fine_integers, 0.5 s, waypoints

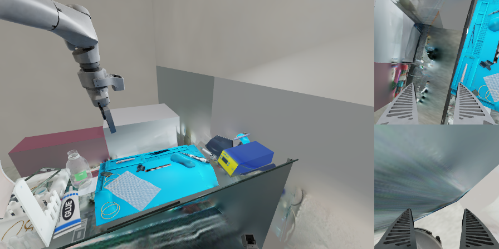R 438 -229 -429, 48 1 -88, -1 -100 -1, 119. L 660 364 168, 25 6 -97, -76 -60 -24, 100. Base. Camera 49 27 436, 91 -1 -40, -1 -100 1
43829,-22917,-42911,-30351,164,-7776,11882,65958,36369,16758,-26577,13041,-3025,9999,0,0,0

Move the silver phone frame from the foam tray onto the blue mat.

43837,-22920,-42931,-30353,164,-7773,11882,64720,39025,16352,-27071,11967,-2883,10156,-1,0,0
